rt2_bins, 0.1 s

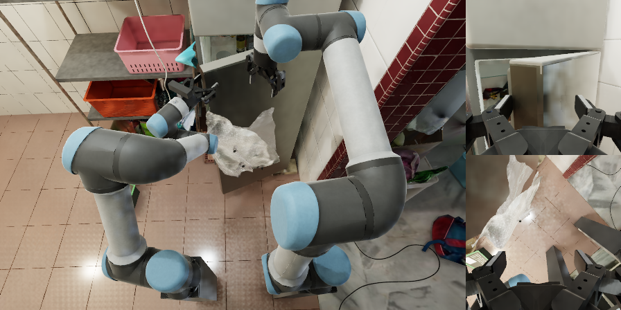R 515 -70 478, -2 0 -100, -73 -69 1, 85. L 666 126 379, 80 -60 -3, -60 -80 2, 78. Camera -99 34 1073, 52 0 -86, -3 -100 -2

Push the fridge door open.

0 135 135 127 128 128 127 0 114 118 129 128 128 136 21
